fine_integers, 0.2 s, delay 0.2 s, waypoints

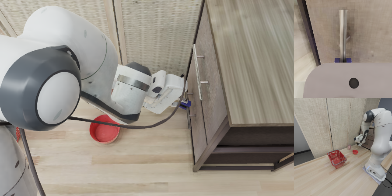R 404 -372 144, -15 -89 -43, 0 -43 90, 10. Camera 1 -250 868, 51 2 -86, 1 -100 -2
40391,-37194,14369,20155,-986,-1540,1026

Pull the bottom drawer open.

40357,-32617,14373,20167,-899,-1615,0
